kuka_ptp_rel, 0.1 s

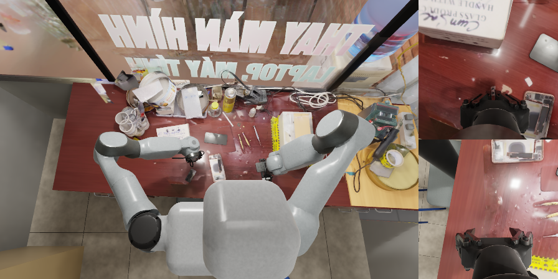R joints 57 63 -149 125 60 -17 0, 259 -258 78, 0 1 -100, 99 17 0, 89. L joints 165 56 -88 -99 -160 -3 -55, 344 113 10, 1 0 -100, 34 -94 1, 9. Camera 64 28 1342, 29 0 -96, 0 -100 0

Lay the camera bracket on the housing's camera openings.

R: GRIP(88.9)
L: PTP_REL {A1 -0.44, A2 -0.23, A3 -0.10, A4 -0.57, A5 -0.22, A6 -0.05, A7 -0.31}
L: GRIP(5.2)
